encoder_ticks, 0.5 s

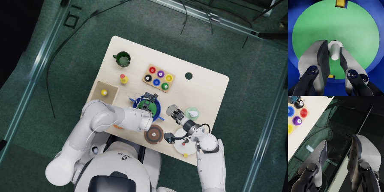R joints -99 68 87 -120 -55 13 -40, 405 -123 369, 36 79 -50, 21 45 87, 29. L joints 162 102 -130 -94 -101 34 9, 375 -17 32, 30 -2 -95, -6 -100 0, 13. Camera 334 -13 1535, 8 3 -100, 34 -94 0
926,2818,3039,681,1422,2200,1593,29,3896,3211,574,980,894,2433,2145,13

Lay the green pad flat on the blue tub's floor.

926,2818,3039,681,1422,2200,1593,30,3907,3217,579,989,894,2434,2147,35
